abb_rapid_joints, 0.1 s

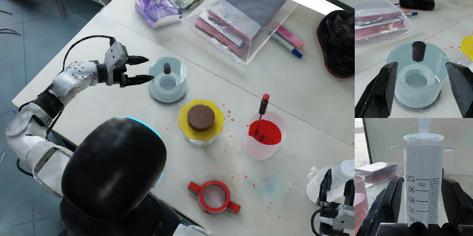R joints -15 -36 -24 42 47 -21 64, 325 -342 129, 93 26 28, 29 -96 -7, 38. L joints -18 62 -6 4 -54 12 -40, 357 190 129, 70 -66 -26, -68 -73 0, 49. Camera -79 -151 927, 39 22 -89, 50 -87 0
T_ROB_R: MoveAbsJ [-15.0,-36.0,-24.4,42.3,47.4,-21.2,64.4], vmax, fine, tool0;
T_ROB_R: g_MoveTo 38.0;
T_ROB_L: MoveAbsJ [-17.7,62.4,-6.1,4.0,-53.5,12.4,-40.3], vmax, fine, tool0;
T_ROB_L: g_MoveTo 49.1;

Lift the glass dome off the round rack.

T_ROB_R: MoveAbsJ [-14.4,-36.2,-24.4,41.7,47.8,-20.8,64.0], vmax, fine, tool0;
T_ROB_R: g_MoveTo 0.0;
T_ROB_L: g_MoveTo 50.2;
